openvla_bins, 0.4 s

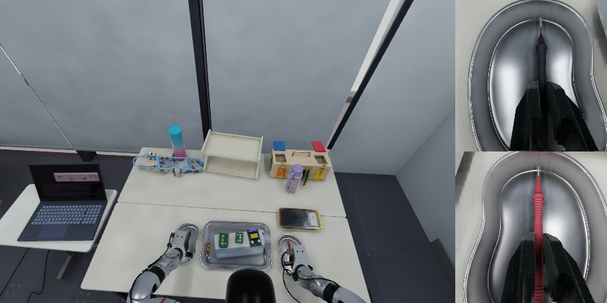R 277 452 992, -5 -5 100, 100 -4 4, 9. L -186 411 1032, 16 0 99, 98 13 -15, 9. Camera 1052, 0 -68 -73

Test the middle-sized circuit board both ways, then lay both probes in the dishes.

128 128 128 128 128 128 0 128 128 128 128 128 128 0
